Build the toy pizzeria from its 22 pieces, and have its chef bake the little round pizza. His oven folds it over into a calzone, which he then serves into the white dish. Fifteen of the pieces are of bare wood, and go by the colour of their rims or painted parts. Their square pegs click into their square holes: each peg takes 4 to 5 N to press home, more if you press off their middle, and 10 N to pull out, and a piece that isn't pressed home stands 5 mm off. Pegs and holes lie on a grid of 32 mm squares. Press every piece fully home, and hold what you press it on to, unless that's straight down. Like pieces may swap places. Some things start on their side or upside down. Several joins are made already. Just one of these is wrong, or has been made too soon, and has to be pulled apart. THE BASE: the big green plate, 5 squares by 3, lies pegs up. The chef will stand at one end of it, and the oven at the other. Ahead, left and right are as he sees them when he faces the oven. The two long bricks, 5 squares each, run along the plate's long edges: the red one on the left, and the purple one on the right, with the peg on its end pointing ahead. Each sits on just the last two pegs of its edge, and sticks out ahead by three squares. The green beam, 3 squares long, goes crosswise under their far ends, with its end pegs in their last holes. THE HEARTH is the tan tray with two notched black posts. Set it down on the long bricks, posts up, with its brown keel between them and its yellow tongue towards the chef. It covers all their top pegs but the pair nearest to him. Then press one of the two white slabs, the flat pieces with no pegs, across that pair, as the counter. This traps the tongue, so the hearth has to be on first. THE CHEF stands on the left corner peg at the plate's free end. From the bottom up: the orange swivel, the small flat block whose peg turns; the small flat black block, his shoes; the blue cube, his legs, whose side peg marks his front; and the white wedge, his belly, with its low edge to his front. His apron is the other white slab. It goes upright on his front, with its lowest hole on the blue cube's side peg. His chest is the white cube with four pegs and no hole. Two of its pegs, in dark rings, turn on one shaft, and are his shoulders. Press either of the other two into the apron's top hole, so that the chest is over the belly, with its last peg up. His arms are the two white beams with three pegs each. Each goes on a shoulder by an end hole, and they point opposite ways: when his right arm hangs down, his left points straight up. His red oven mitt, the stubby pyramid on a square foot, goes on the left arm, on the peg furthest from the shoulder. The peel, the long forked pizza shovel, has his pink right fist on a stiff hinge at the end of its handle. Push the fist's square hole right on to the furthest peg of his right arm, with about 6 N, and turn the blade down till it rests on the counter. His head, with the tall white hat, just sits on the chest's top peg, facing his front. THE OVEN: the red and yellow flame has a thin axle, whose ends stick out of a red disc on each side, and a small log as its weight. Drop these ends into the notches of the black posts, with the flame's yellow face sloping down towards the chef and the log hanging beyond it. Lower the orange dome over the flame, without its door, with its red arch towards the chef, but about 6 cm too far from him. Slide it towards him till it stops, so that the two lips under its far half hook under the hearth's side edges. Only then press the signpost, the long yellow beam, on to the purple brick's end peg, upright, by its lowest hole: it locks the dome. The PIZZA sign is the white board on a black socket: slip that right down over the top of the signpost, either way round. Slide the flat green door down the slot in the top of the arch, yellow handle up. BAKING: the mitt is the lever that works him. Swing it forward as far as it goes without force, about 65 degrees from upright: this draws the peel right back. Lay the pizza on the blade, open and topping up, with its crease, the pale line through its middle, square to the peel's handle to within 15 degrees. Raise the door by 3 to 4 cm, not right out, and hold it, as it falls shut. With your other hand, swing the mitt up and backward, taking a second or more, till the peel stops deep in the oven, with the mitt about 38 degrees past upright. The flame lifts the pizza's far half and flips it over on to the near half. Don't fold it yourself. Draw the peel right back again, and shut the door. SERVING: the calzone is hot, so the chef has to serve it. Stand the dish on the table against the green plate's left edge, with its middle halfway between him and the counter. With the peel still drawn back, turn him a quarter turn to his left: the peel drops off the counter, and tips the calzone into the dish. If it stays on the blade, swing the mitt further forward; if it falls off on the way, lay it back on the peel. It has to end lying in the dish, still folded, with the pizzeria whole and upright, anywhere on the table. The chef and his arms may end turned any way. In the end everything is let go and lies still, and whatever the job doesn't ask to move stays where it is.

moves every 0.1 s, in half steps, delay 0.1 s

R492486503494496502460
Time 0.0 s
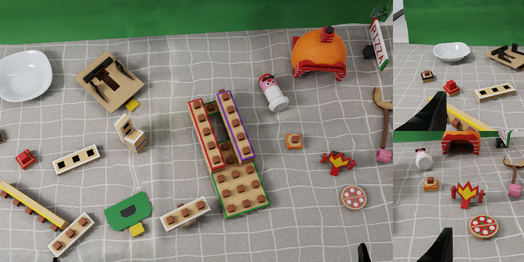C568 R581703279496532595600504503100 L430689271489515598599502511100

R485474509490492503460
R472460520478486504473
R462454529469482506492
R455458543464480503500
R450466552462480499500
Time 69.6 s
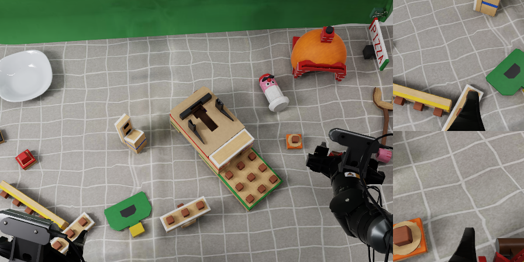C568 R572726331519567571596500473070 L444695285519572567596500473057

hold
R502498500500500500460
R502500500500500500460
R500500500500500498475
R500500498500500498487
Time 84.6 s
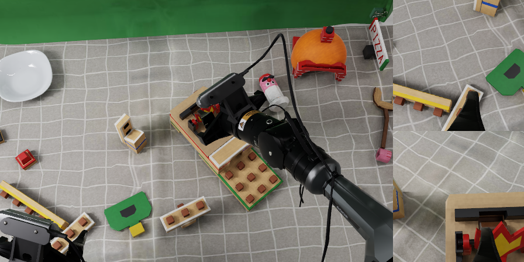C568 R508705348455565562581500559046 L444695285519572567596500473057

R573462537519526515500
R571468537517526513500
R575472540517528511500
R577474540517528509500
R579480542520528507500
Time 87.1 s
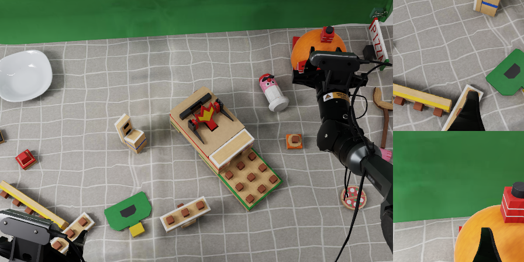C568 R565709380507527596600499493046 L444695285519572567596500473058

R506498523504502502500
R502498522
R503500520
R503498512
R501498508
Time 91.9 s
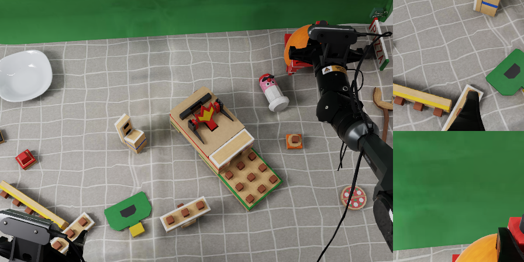C568 R560704393499527596600502501022 L444695285519572567596500473058

R434432493512482503490
R437434489510482503490
R431430487510480503490
R419422484510476505490
R437430487512482505490
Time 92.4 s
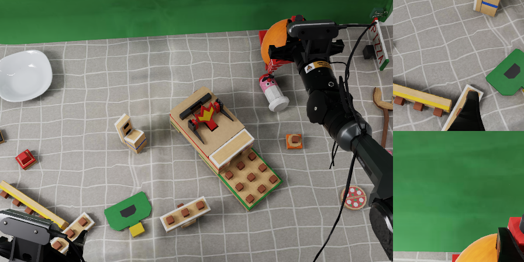C568 R546698391485526595599504515022 L444695285519572567596500473058

R435430481510482503490
R432430477510480503490
R422426472510478503490
R437432479510482505490
R436434475510482503490
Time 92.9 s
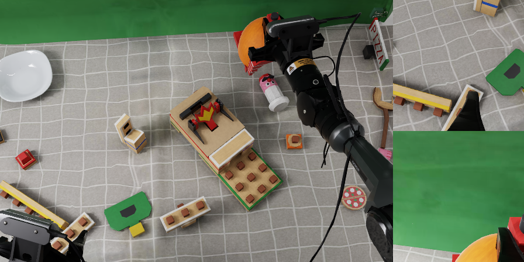C568 R534693388474525593596505526022 L444695285519572567596500473058

R432436469508482503490
R423436462508478501490
R438440471508484501490
R438444467508484501490
R433448461508482501490
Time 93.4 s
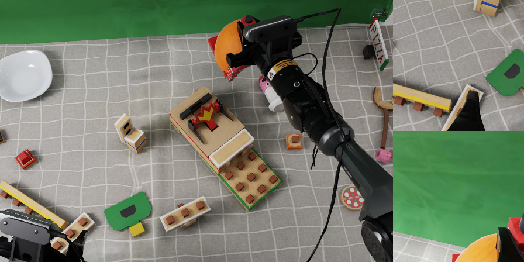C568 R521689383463526589593504537022 L444695285519572567596500473058

R423450454508478501490
R441452464508482503490
R441458462506482500490
R435462455506482500490
R428462449506480500490
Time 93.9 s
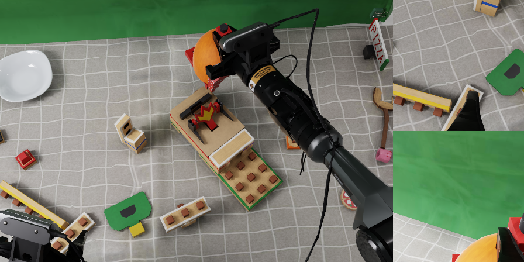C568 R508687375453527584587503548022 L444695285519572567596500473058

R443462458506484500490
R445466456506484500490
R449470456504484500490
R451472456504484500490
R455474459504486500490
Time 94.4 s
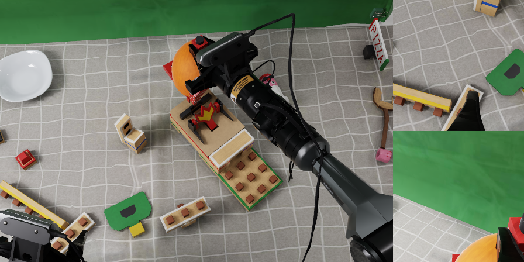C568 R498687369445528579582501557022 L444695285519572567596500473058

R468474470504490500490
R476480474504492500490
R482484477504492502490
R482486479504492502490
R483482481504494502490
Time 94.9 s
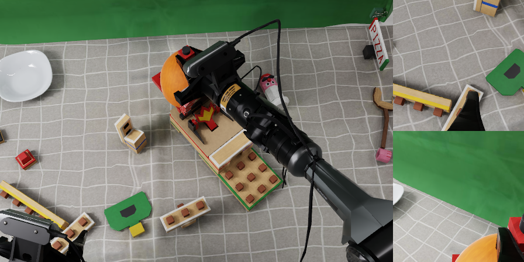C568 R492689364441530576579500561022 L444695285519572567596500473058

R485480483506494504490
R487486487506494504490
R491490489506496504490
R493490491506496504490
R493490491504498504490
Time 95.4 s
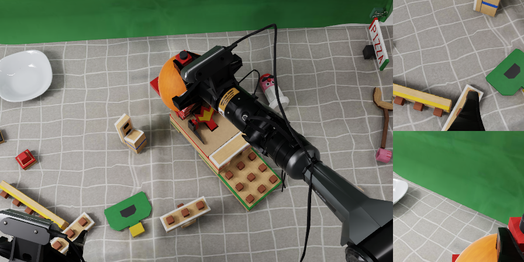C568 R491690363440529575578500562022 L444695285519572567596500473058

R493488491504498504490
R493486491504496504490
R491484491504496504490
R490482493504496504490
R492484493504496504490
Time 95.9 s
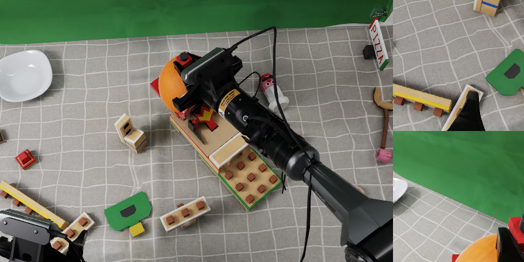C568 R491690363441529575578500562022 L444695285519572567596500473058

R492484493504496504490
R492482493504496504490
R492482493504498504490
R492482493504498504490
R492482493506496502490
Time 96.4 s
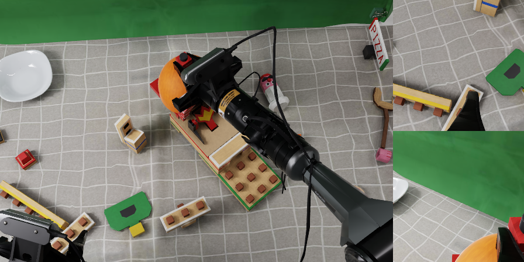C568 R491690363440529575578500562022 L444695285519572567596500473058

R492482493504496504490
R492482493504496504490
R491486491504496504490
R491488491504496504490
R489492491504498504490
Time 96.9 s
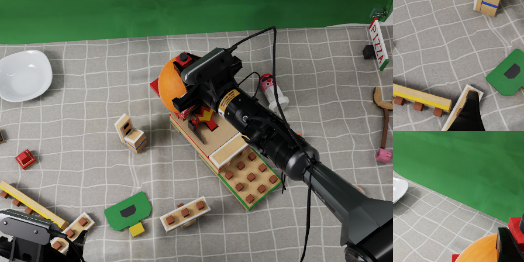C568 R491690363440529575578500562022 L444695285519572567596500473058

R489494491504498504490
R487494489504496502490
R489494489506496504490
R489492491506496504490
R487492491506496504490
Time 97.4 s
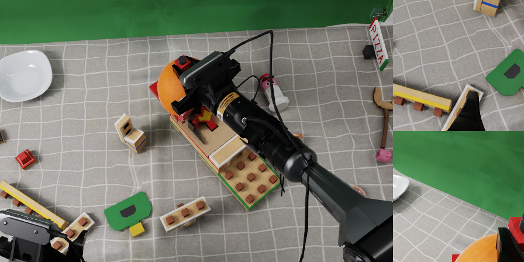C568 R490693362440529575578500563022 L444695285519572567596500473058

R489488491504498504490
R491486491504498504490
R491484491504498504490
R492482493504498504490
R492482493504496504490
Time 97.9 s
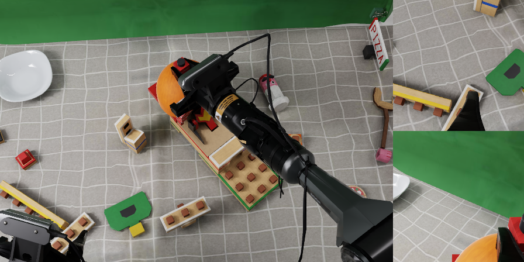C568 R490694362440529575578500562022 L444695285519572567596500473058

R492482493504496504490
R492482493504498504490
R494482494506498504490
R494482494506498502490
R492482493504496504490
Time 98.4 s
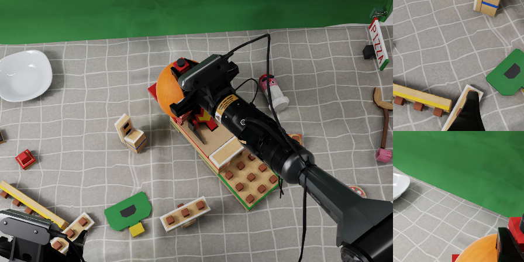C568 R490694362440529575578500562022 L444695285519572567596500473058

R492480493504496504490
R492480493504498504490
R494480496506498504490
R494480496506498504490
R492480495504498504490
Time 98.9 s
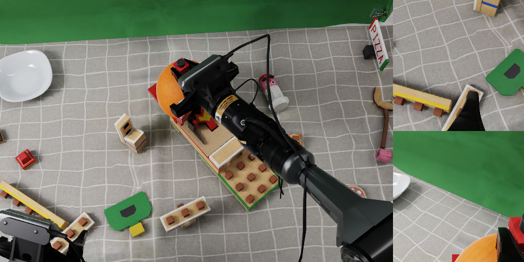C568 R490694362440529575578500563022 L444695285519572567596500473058

R492480493504498504490
R492482495504496504490
R492484495504496504490
R494488496504498504490
R494490496506498504490
R494492496506498504490
